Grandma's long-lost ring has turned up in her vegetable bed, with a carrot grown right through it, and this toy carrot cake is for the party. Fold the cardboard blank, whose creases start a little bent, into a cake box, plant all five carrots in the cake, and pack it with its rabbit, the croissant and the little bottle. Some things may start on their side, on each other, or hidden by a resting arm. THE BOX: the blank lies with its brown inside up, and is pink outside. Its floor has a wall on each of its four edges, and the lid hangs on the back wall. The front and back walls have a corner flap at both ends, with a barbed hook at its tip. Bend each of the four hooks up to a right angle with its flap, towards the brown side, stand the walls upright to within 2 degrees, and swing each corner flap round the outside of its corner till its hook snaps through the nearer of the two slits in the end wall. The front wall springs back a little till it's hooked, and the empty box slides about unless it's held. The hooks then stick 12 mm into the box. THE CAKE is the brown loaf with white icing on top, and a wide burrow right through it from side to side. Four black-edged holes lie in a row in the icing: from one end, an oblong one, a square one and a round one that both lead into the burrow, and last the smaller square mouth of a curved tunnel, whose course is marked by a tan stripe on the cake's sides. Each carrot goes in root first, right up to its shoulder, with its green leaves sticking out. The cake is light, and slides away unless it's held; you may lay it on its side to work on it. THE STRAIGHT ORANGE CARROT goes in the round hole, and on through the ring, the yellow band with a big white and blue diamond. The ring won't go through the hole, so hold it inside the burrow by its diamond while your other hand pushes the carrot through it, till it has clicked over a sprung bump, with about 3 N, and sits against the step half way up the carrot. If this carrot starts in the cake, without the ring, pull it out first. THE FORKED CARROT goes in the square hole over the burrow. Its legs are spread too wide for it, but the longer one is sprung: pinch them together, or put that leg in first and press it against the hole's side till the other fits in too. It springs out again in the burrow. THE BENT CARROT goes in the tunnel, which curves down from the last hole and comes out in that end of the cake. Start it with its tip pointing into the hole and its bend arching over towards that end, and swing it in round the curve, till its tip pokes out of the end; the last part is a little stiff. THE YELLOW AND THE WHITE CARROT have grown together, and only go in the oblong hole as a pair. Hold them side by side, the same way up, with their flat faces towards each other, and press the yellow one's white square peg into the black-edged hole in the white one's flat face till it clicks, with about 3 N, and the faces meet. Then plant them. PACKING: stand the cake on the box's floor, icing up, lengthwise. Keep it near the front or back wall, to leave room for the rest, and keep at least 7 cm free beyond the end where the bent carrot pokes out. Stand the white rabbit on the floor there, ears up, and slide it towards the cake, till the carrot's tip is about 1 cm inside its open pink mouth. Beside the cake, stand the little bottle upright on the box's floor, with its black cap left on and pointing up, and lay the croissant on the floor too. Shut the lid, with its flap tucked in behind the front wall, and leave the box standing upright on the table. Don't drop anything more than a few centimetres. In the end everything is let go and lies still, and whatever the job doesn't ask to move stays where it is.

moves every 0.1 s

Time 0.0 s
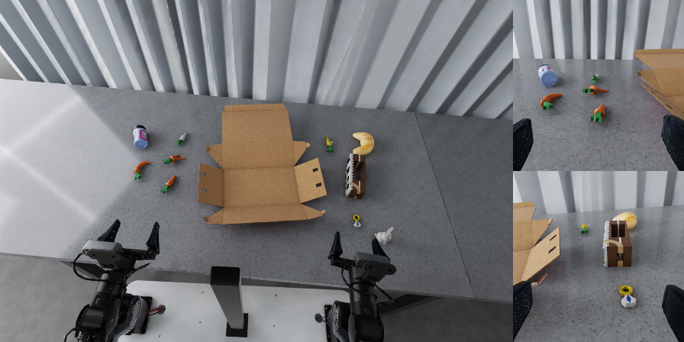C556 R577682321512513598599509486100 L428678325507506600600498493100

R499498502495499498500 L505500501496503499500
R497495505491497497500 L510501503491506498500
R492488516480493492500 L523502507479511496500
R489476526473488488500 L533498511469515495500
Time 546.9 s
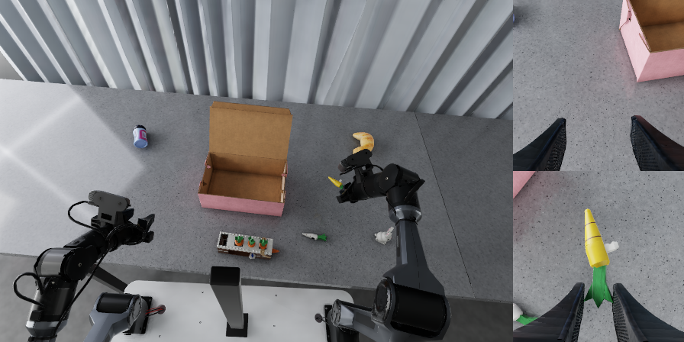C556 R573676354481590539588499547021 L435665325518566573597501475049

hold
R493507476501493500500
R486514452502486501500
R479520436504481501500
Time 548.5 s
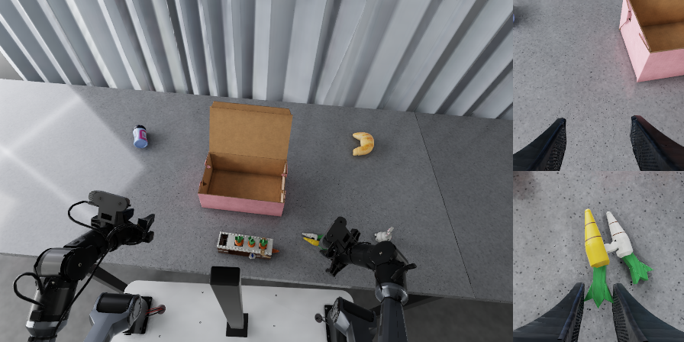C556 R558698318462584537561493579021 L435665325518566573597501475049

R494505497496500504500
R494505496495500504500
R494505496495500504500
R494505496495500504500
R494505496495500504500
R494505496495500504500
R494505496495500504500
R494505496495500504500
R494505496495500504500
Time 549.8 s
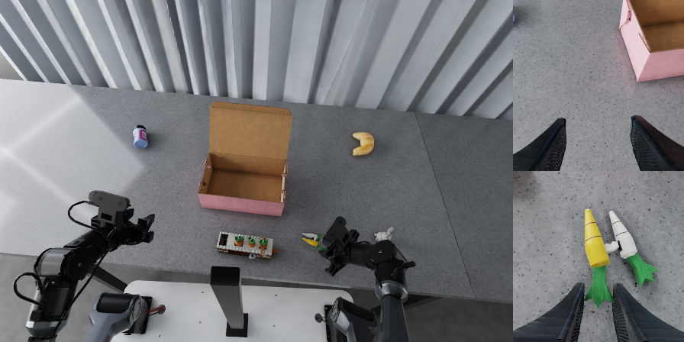C556 R557699318460585535562496578021 L435665325518566573597501475049

R498501499
R498500499
R498500499
R499501499
R499501499
R499501499
R498500499
R498503498
R498505498499499501500
R497511499499498501500
R497516499499497501500
R498517500499497501500
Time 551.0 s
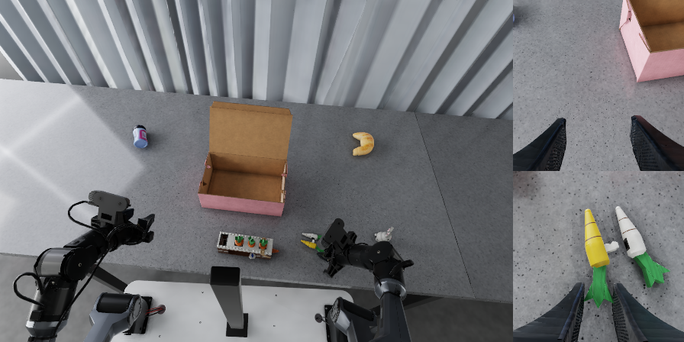C556 R556703318459585534561498579021 L435665325518566573597501475049

R498515500
R498509499
R498504499
R498502498
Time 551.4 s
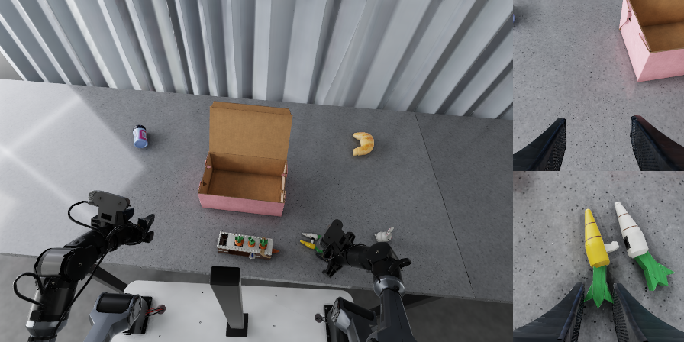C556 R556705319458584534561498579021 L435665325518566573597501475049

R499502498
R499502497
R499502497
R499502497
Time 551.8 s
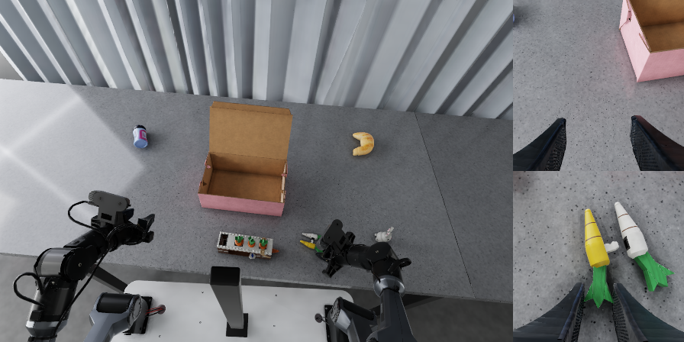C556 R556705319458584534561498580021 L435665325518566573597501475049

R499502497
R499502497
R499502497
R499502497
R499502497
R499502497
R499502499
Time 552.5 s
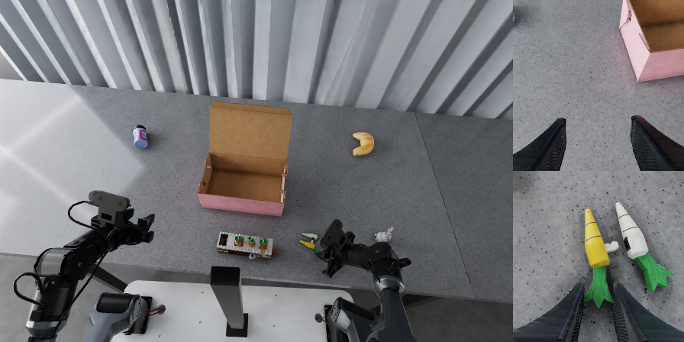C556 R556705319458584534560497580021 L435665325518566573597501475049

R500501500
R500501501
R501500502499501500500
hold
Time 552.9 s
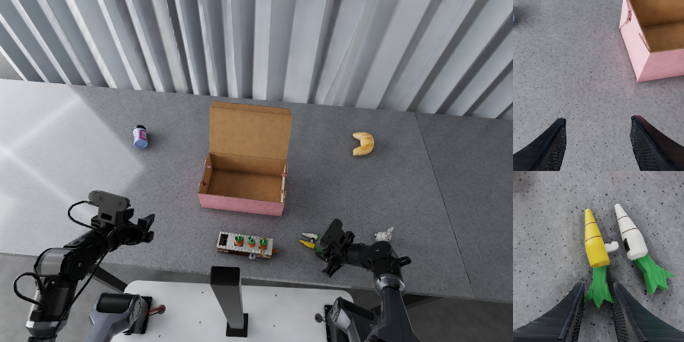C556 R556705319457584534560499580021 L435665325518566573597501475049

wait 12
R501499501
R502499501
R502499502
R503499502
R503499503
